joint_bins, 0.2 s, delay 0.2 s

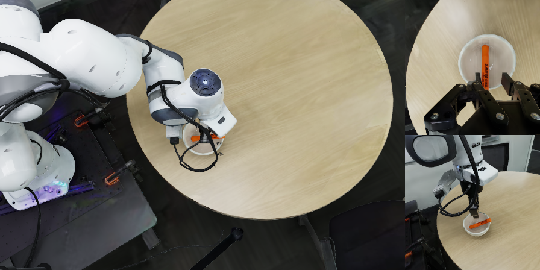R joints -6 14 -11 -142 5 156 10, 453 -143 131, 0 0 -100, 53 85 0, 42. Camera 249 -463 1316, 15 25 -96, 85 -52 0

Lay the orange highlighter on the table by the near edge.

128 128 128 127 128 130 128 122
